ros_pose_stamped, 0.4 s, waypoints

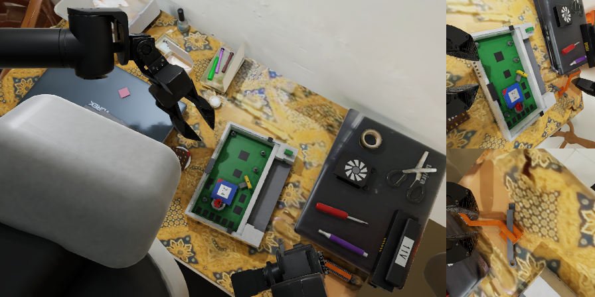R 259 -288 44, 23 -19 -95, 62 78 0, 25. L 358 84 95, -7 -68 -73, -98 18 -8, 35. Camera 110 -155 977, 26 19 -95, 60 -80 0
right_pose: {position: {x: 0.2589, y: -0.2876, z: 0.0440}, orientation: {x: 0.327, y: 0.933, z: -0.050, w: 0.143}}
right_gripper: {position: 0.0254}
left_pose: {position: {x: 0.3580, y: 0.0841, z: 0.0952}, orientation: {x: 0.582, y: -0.726, z: 0.262, w: 0.256}}
left_gripper: {position: 0.0348}

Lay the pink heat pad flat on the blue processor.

right_pose: {position: {x: 0.2589, y: -0.2874, z: 0.0441}, orientation: {x: 0.327, y: 0.933, z: -0.050, w: 0.143}}
right_gripper: {position: 0.0248}
left_pose: {position: {x: 0.3496, y: 0.2386, z: 0.0980}, orientation: {x: 0.537, y: -0.807, z: 0.156, w: 0.189}}
left_gripper: {position: 0.0409}
